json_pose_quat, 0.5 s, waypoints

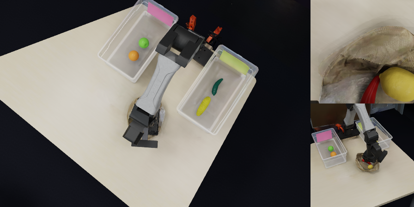R 320 33 34, -3 10 -99, 56 -83 -10, 31. Camera 421 134 1092, -13 -10 -99, -61 79 0
{"arm": {"position": [0.320, 0.033, 0.034], "rotation": [0.051, -0.956, -0.291, 0.000], "gripper": 0.031}}

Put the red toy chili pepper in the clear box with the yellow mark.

{"arm": {"position": [0.321, 0.032, 0.018], "rotation": [0.051, -0.955, -0.291, -0.008], "gripper": 0.032}}
